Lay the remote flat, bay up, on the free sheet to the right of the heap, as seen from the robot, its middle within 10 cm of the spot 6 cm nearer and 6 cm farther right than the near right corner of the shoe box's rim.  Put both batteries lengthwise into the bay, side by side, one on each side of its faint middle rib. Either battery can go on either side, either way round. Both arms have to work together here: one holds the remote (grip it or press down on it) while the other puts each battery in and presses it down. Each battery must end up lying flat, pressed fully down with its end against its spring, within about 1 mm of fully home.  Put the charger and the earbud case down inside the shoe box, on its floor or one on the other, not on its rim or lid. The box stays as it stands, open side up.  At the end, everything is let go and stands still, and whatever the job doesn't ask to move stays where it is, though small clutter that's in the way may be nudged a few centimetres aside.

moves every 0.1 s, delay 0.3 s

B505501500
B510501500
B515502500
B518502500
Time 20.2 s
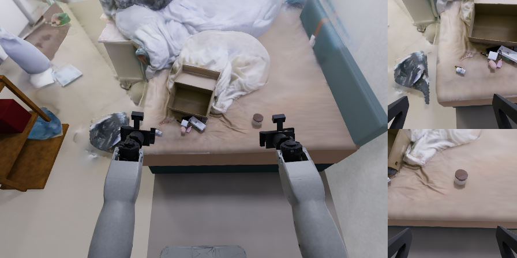C557 R587680366509562578599483502089e580649216 L442676368493558581599515498089e449649216 E500558

B520503500
B520503500
B520503500
B520503500
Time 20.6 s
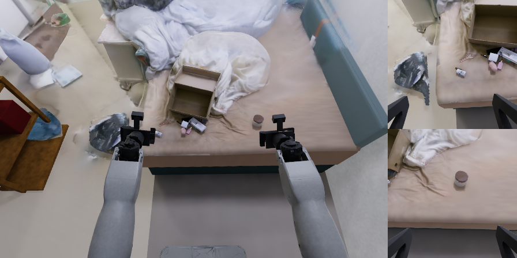C558 R592684361509562578599483502089e586653211 L448680363493558581599515498089e455653211 E500558

B520503500
B520503500
B520503500
B520503500
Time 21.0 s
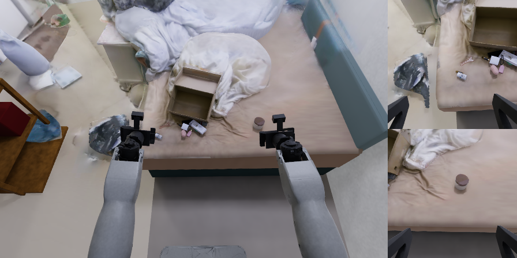C558 R590683361508562578599483503089e583651211 L445678363493558581599515498089e453652210 E500558

B520502500
B520502500
B520503500
B520503500
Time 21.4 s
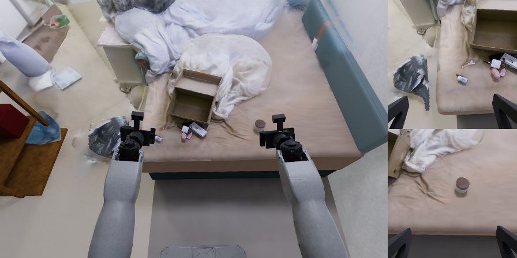C557 R585680362509562578599483502089e578649212 L440675364493558581599515497089e447649212 E500558

B520503500
B520503500
B520503500
B520503500
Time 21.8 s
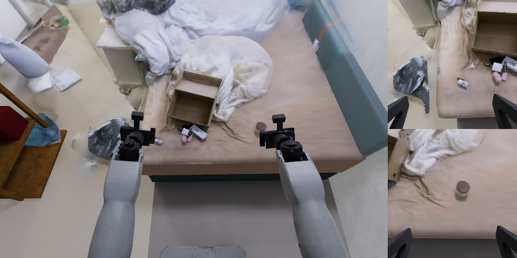C558 R585684360509562578599483503089e579653209 L440679362493558581599515498089e448653209 E500558

B520503500
B520503500
B519503500
B519503500
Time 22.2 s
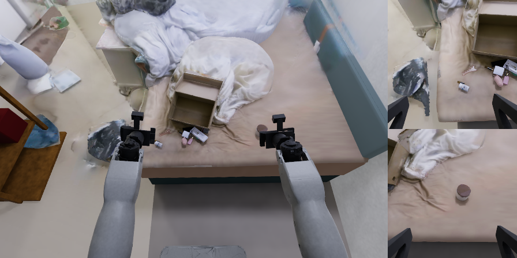C557 R587682362508562578599483504089e583651211 L442678362492558581599515499089e452651210 E500558

B519503500
B520503500
B520503500
B520503500
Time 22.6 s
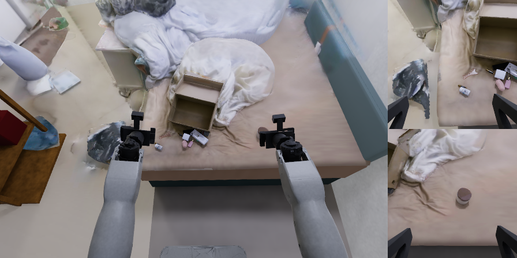C557 R588683364508562578599483503089e583652214 L444678365493558581599515498089e452652213 E500558

B520503500
B520503500
B520502500
B520502500
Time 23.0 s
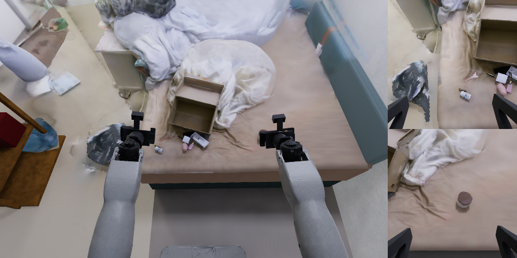C558 R585682362508562578599483503089e579651211 L440678363493558581599515498089e449651211 E500558

B520502500
B520503500
B520503500
B520503500
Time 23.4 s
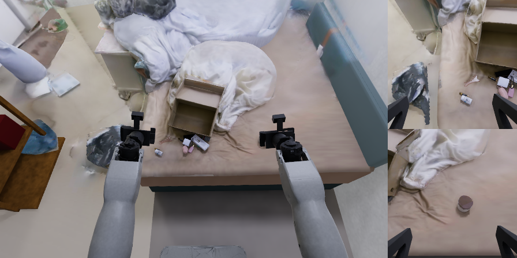C557 R589683368508562578599483503089e584652218 L444678369492558581599515498089e453652217 E500558

B520503500
B520503500
B520503500
B520503500
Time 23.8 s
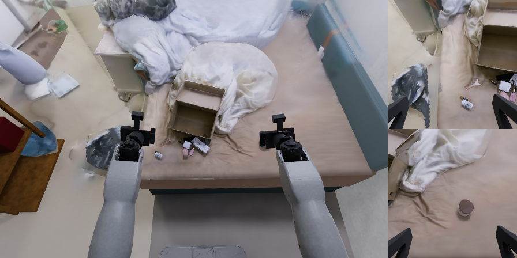C557 R589681366508562578599483503089e583650215 L445677367493558581599515498089e453650215 E500558

B520503500
B520503500
B520503500
B520503500
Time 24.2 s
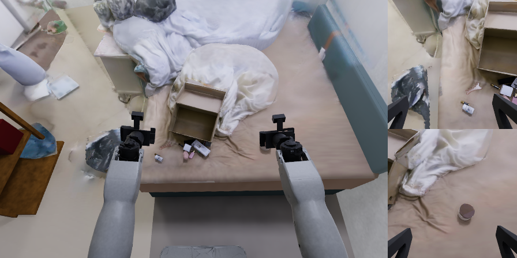C558 R585682363509562578599483502089e578651212 L440677365493558581599515497089e447651213 E500558

B520503500
B520503500
B520503500
B520503500
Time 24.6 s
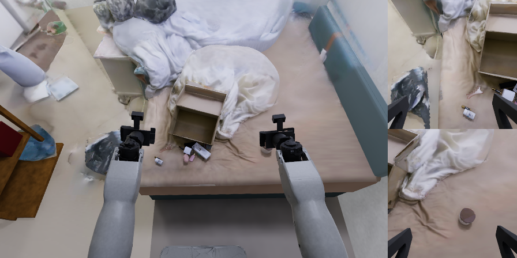C558 R585685358509562578599483502089e578654208 L440680360493558581599515497089e447654208 E500558

B520503500
B520503500
B520503500
B520503500
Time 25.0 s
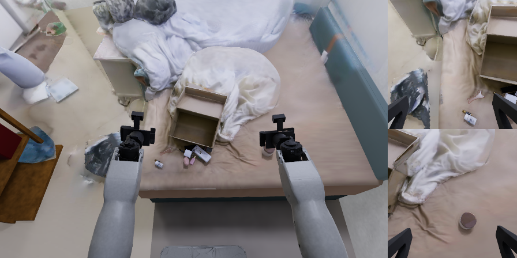C558 R586684362509562578599483503089e579653211 L441679363493558581599515498089e449653211 E500558

B520503500
B520503500
B520503500
B519503500
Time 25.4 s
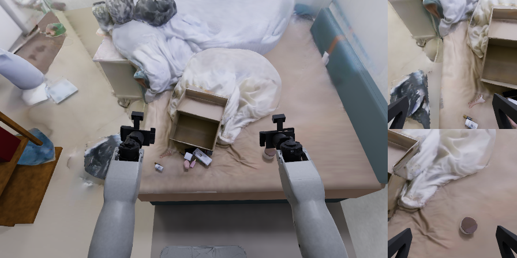C557 R582683363508562578599483503089e577652212 L438679364493558581599515498089e446652212 E500558

B519503500
B519502500
B520502500
B520502500
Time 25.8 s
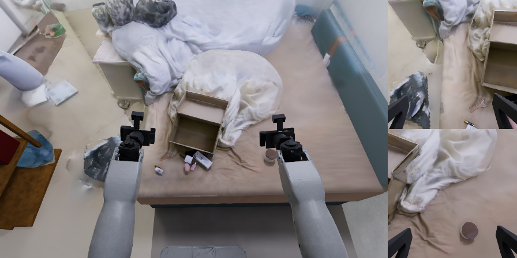C557 R587684365507562578599483504089e583652214 L442679364492558581599515499089e452653212 E500558

B520503500
B520503500
B520503500
B520503500
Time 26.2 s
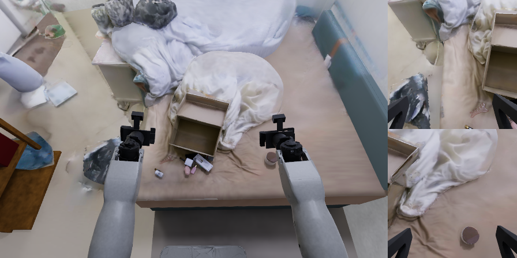C557 R588681364509562578599483502089e581649213 L443676366493558581599515497089e450650213 E500558

B520503500
B520503500
B520503500
B520503500
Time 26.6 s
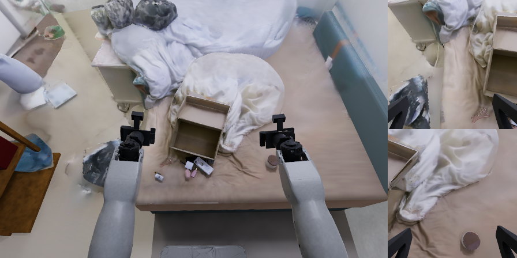C558 R586685365509562578599483503089e580654214 L441681367493558581599515498089e449654214 E500558

B520503500
B520503500
B520503500
B520503500
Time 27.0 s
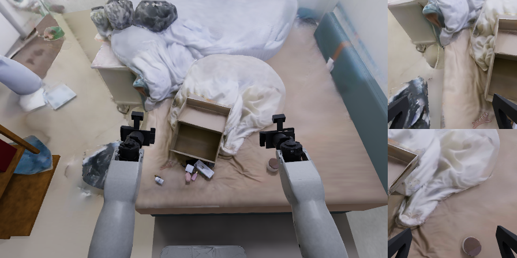C557 R588681364508562578599483503089e583649214 L444676365493558581599515498089e452650213 E500558

B520503500
B520503500
B520503500
B515502500
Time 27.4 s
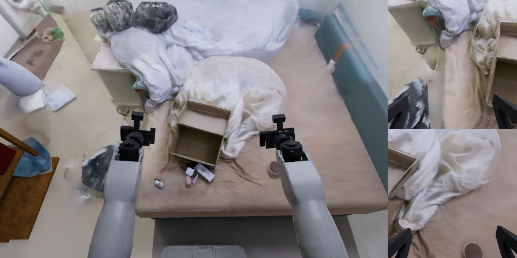C557 R585680362508562578599483503089e579649211 L440676363493558581599515498089e448649210 E500558

B510502500
B505501500
hold
hold
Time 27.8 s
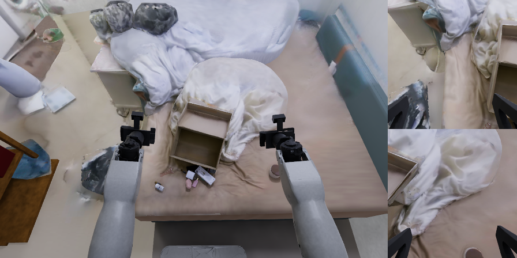C558 R587684362509562578599483503089e581653211 L442679364493558581599515498089e450653211 E500558

R500507500e500507500 L500507500e500507500
R500514500e500514500 L500514500e500514500
R500521500e500520500 L500520500e500520500
R500523500e500523500 L500523500e500523500
R500523500e500523500 L500524500e500523500
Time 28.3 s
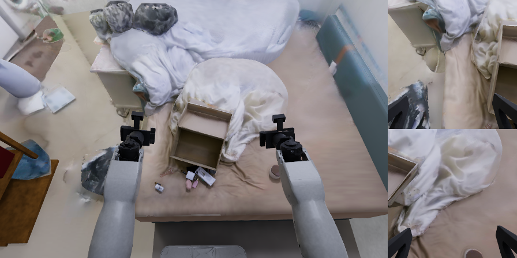C558 R587684362509562578599483503089e581653211 L442680364493558581599515498089e450653211 E500558

R500523500e500523500 L500523500e500523500
R500523500e500523500 L500523500e500523500
R500524500e500524500 L500523500e500524500
R500524500e500524500 L500523500e500524500
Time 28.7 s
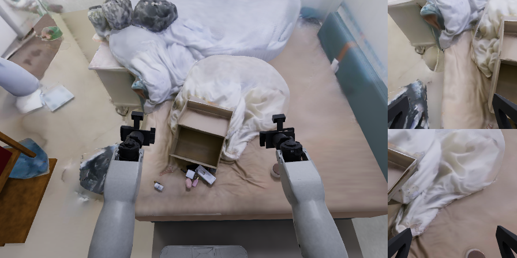C557 R589683361508562578599483503089e583652210 L444679362493558581599515498089e452652209 E500558

R500524500e500524500 L500524500e500524500
R500523500e500523500 L500524500e500523500
R500523500e500523500 L500523500e500523500
R500523500e500523500 L500523500e500523500
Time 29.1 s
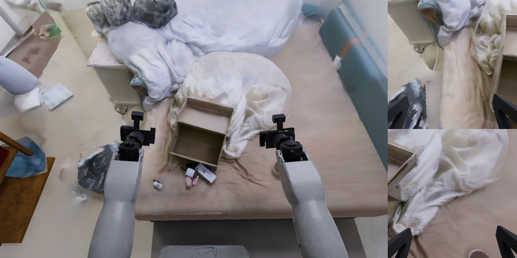C558 R591684361508562578599483503089e585653210 L446679362493558581599515498089e454653210 E500558

R500524500e500523500 L500523500e500523500
R500524500e500524500 L500524500e500523500
R500523500e500524500 L500523500e500524500
R500523500e500524500 L500523500e500524500
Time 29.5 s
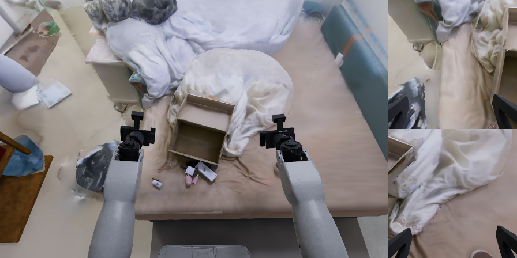C558 R584686364508562578599483503089e578655213 L440682365493558581599515498089e448656213 E500558

R500523500e500523500 L500524500e500523500
R500523500e500523500 L500524500e500523500
R500517500e500517500 L500517500e500517500
R500512500e500512500 L500511500e500511500
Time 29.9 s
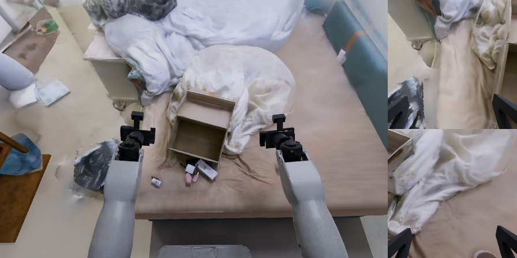C558 R589683359509562578599483502089e582652208 L445679362494558581599515497089e451652209 E500558

R500507500e500507500 L500507500e500507500
R500505500e500506500 L500505500e500506500
R500505500e500507500 L500505500e500507500
R500505500e500508500 L500504500e500508500
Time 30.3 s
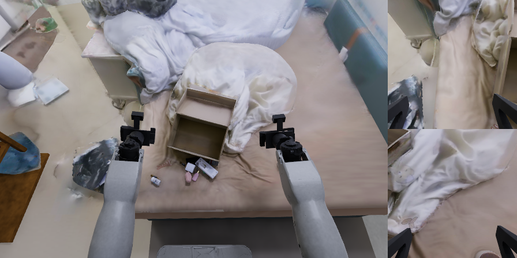C557 R587681359508562578599483503089e581649208 L442676359493559581599515498089e450650207 E500558

R500505500e500508500 L500506500e500508500
R500504500e500506500 L501505500e500506500
R500504500e500506500 L500505500e500506500
R500505500e500507500 L500504500e500507500
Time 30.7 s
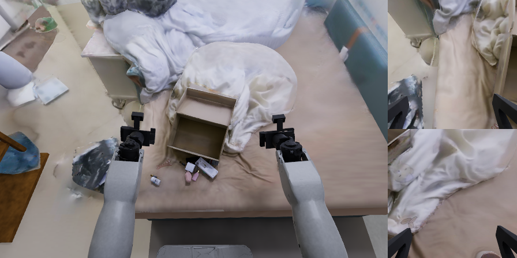C557 R587681359508562578599483503089e581649208 L442677359492559581599515498089e450649207 E500558

R500504500e500508500 L500504500e500508500
R500505500e500508500 L500505500e500508500
R500505500e500506500 L500504500e500506500
R500504501e500506501 L500504500e500506500
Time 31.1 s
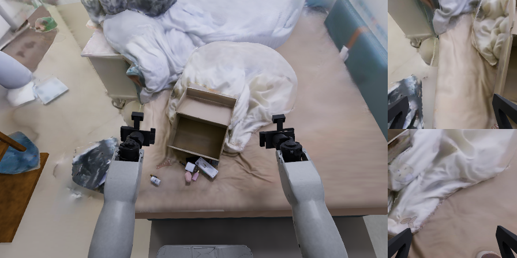C557 R590684364508562578599483503089e584653213 L445680365493559581599515498089e454653213 E500558

R500504500e500506501 L501504500e500506500
R500503500e500506500 L501503500e500506500
R500503500e500505500 L500503500e500505500
Re500503500 Le500503500
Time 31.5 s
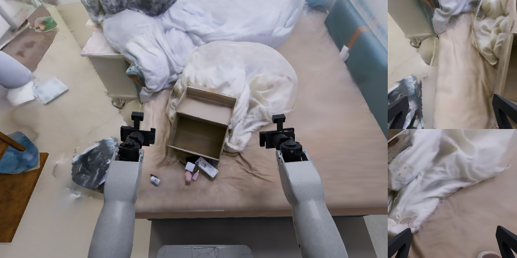C557 R590684364508562578599483503089e584653213 L445680365493559581599515498089e454653213 E500558

Re500502500 Le500502500
hold
hold
hold
L500502500
hold
hold
L500502500
hold
L500502500
L500502500
hold
L501502500
L501502500
hold
hold
L500502500
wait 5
L500502500
L500502500
L500502500
L500502500
R493506496500497501500 L499508497499506501500
R486511493501494502500 L499515494498513501500
R475519487501490503500 L494524488496522504489
R467527481501486503500 L487533483494528506489
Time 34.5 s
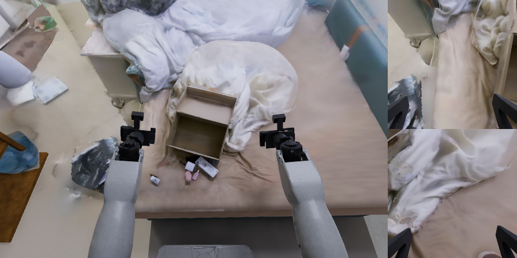C557 R590683364508562578599483503089e585652213 L446679365494559581599514497089e452652212 E500558

R465530478501485503494 L487534482494530506486e426481500
R483521485500491501494 L488527486495524505493e443484502
R483520486500492502500 L491529485495526505500e445481507
R487513492501494502500 L489519491497517504500
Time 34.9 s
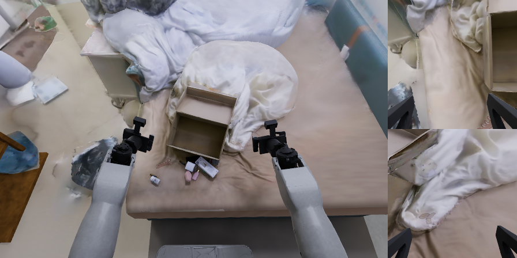C557 R579688360494560580598487517088e587652208 L447687362513562577594516471076e437650211 E500558

R479517489501491502500 L487519493497519504492
R472522484501488503500 L491524490496526504492
R465528480501485504495 L493530487495531505488
R467530478501485503500 L483530488495530506493
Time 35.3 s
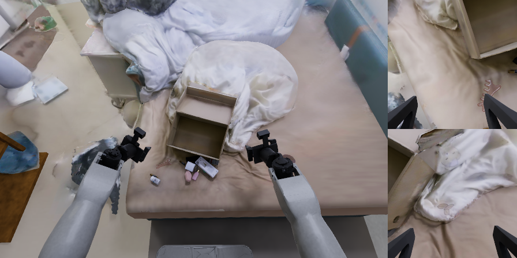C557 R572695355483559579595490528083e590651204 L446697355533569565580516443069e419643213 E500558

R468530478501485503495 L482528490496530506488
R468528480501486503500 L485525493496530505492
R468528481501486503500 L489526492496530504488
R467527481501485504500 L490528492496529504492
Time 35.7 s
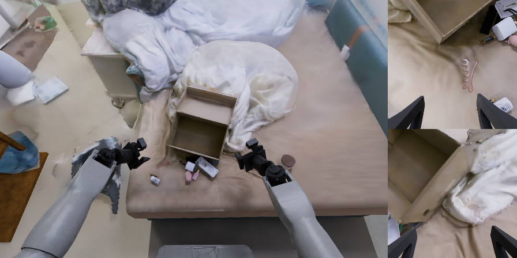C557 R558703349464555575588494546078e593651202 L447710347553574540548512413054e409637222 E500558

R467527480501485504495 L494528491496530504488
R470525483502486503495 L495528491495530504493
R474526487502488502495 L498529493496528503490
R477528489501490502500 L502530495496525502494
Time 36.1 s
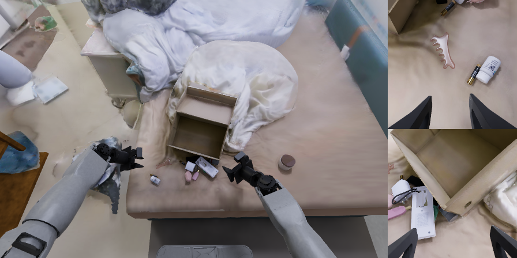C557 R543714339446552566577499564076e595650202 L441722340559580509506507400038e407632237 E500558

R488526496500495501500 L509525497498514501500
R495523500 L515520500500504500500
R496517502 L513513499
R495513501 L504509498
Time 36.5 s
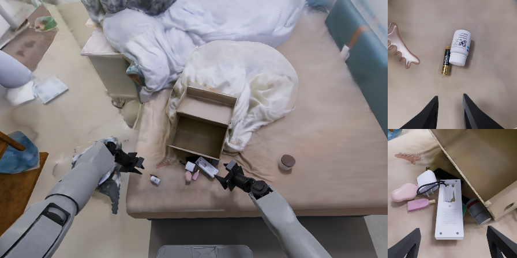C557 R534724333435549558567500575070e594651206 L440734335553583482469499405026e415632252 E500558

R497508500 L499504499
R498504500 L498502500
R498502500 L498502500
R498502500 L497502500
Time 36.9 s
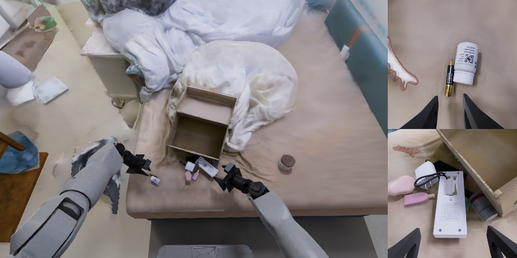C557 R533729334434549557566500575070e592651209 L446739334554582480467499406026e421633255 E500558

R499502499 L498502500
R499502499 L498501500
R499502499
R499502500 L499502500
R499502500
R500502499 L501502501
L501502500
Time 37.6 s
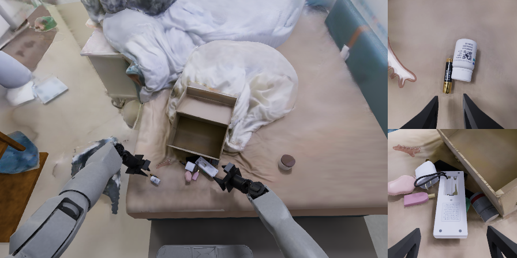C557 R533730334434549557566500575070e592651210 L445739334554582481467499406026e421633255 E500558

R501502500
R501502500
R501502500
hold
hold
hold
R500502500
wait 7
R499505501501500499500 L501503501500501500500
R498507501 L501505501500502500500
R496509502500501498500 L501505502500503500500
R494508502500501498500 L502504504
R493506502 L506504504500502500500
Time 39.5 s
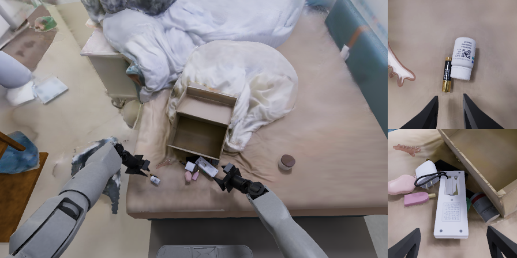C557 R533730334434549557565499576070e592651210 L444739334554582480466500406026e421633255 E500558

R494506502500501499500 L506504503500503500500
R496508503500501498500 L504505502
R495508503500501498500 L503504502500502500500
R494507503 L504504502500502500500
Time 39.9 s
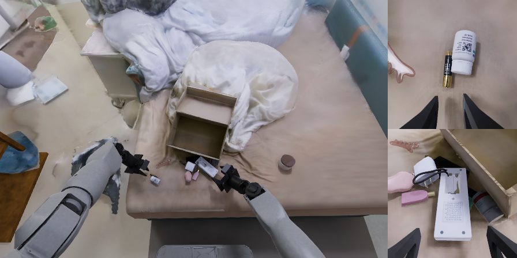C557 R531733334436550558566497575070e590652211 L444740335553582479464499407026e423633258 E500558

R494507503500500499500 L505504501
R495508504 L506503500
R495507505 L507503499
R496504504 L504503498
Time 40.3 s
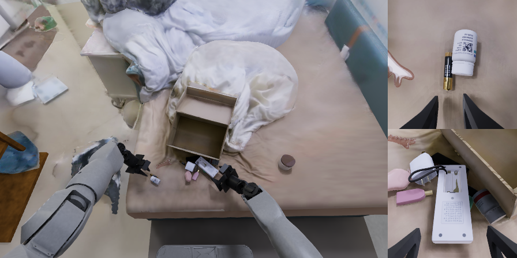C557 R530735335438551559567496574070e588652212 L445741335552583477461499408026e425633260 E500558

R495504503 L504503498
R495506503 L505504497
R495508504 L505505496
R496504503 L504506496
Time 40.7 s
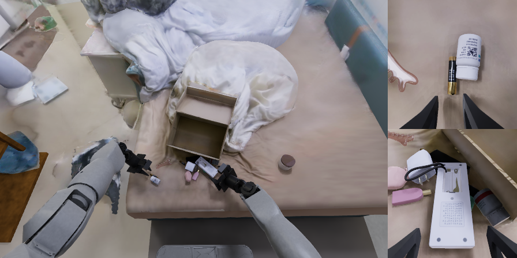C557 R529737336438552559567496574070e587652214 L446741336552582478461500408026e425633260 E500558

R497501502 L502508497
R499502500 L502509498e505500508
R499502500 L501508499
R499502500 L500505502
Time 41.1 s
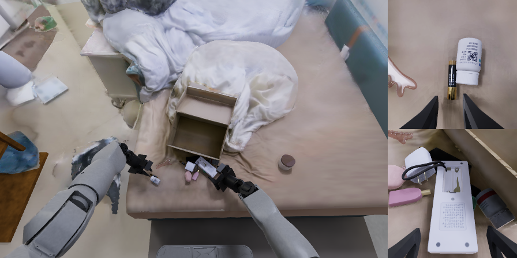C557 R528739337438552559567496574070e586652216 L448742335552582478461500408026e426633260 E500558

R499502500 L502506502
R500500500 L500500500
hold
hold
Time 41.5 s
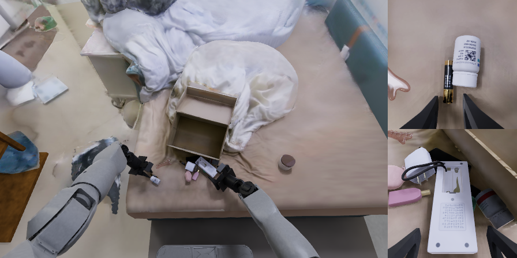C557 R528739337438552559567496574070e586652216 L447744334552582477460500408026e427633261 E500558

R501502500 L499503498
R501503500 L499503498
R501502500 L499503499e504500504
R501502500 L499503499e504500504
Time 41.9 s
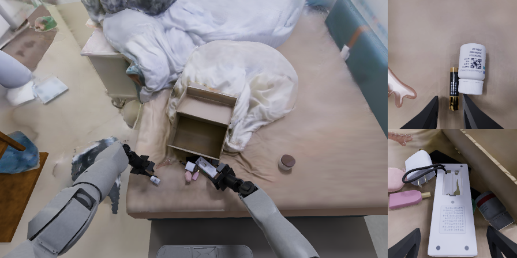C557 R528738337438552559567495574070e586652216 L450744335552582477459500409025e427633261 E500558

R501502499 L500502499e504500504
R501502500 Le504499504
R500502500 L501502500e504499504
L500502501e504499505
R500502500 Le504499505
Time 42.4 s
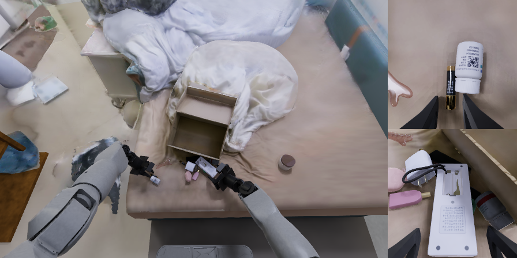C557 R528738337438552559567495574070e586652216 L449744334552582477460500408025e427633261 E500558

R501503499500500500488 L501502500
R501504498500500500488 L501504497
R500503499500500500468 L501503497500501500474
R500502500500500500475 L501503498500501500474
R500502500500500500486 L500503498500501500487
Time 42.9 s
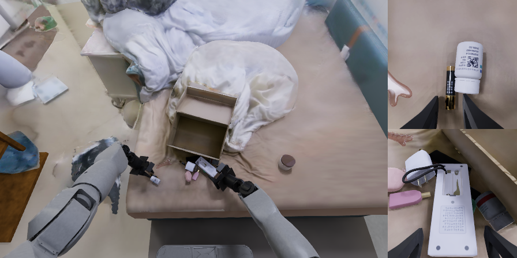C557 R528738337438552559567495574061e586652216 L449744334552582477460500408025e427633261 E500558

R500502500500500500488 L500503498500500500492
R500502500500500500488 L500503499500500500492
R500502500500500500488 L500503498499500500492
R503498498 L501499502
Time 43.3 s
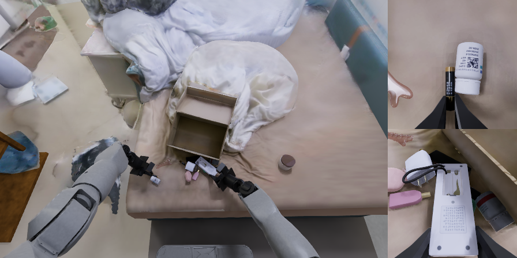C557 R528738337438552559567495574045e586652216 L449744334552582477460500408009e427633261 E500558

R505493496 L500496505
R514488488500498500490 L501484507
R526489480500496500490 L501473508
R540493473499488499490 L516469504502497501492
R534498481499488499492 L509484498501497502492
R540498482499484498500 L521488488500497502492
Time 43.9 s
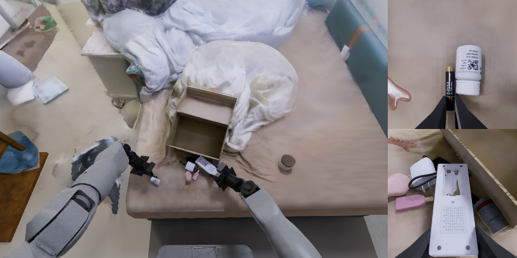C557 R529733336436551558565495576042e589652213 L451741334551582475459498409009e425633259 E500558

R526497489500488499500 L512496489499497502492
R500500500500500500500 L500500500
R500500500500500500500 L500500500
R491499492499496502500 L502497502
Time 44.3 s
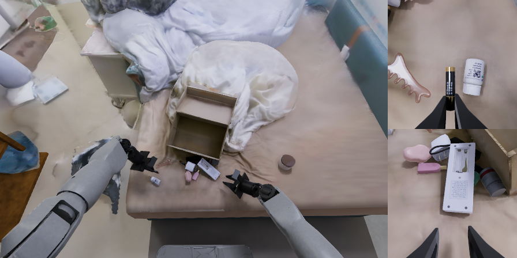C558 R536735320427553544550497586031e595651205 L448734331550584479464499407009e411635249 E500558

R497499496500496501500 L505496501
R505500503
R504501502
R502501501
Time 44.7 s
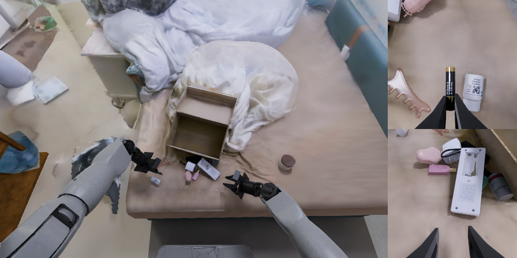C557 R541732323425552540546498589031e604648210 L457731334551584479463499407009e417633251 E500558

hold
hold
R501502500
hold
